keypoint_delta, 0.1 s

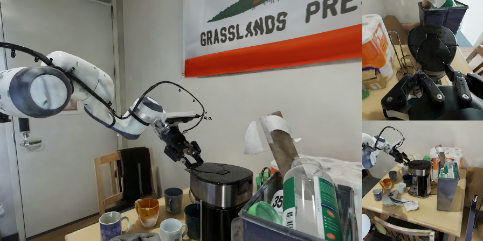R 45 228 666, 53 49 -69, -79 -1 -61, 50. Camera 540, 0 12 99, 100 0 0

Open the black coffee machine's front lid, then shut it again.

R500508499475494478526495518
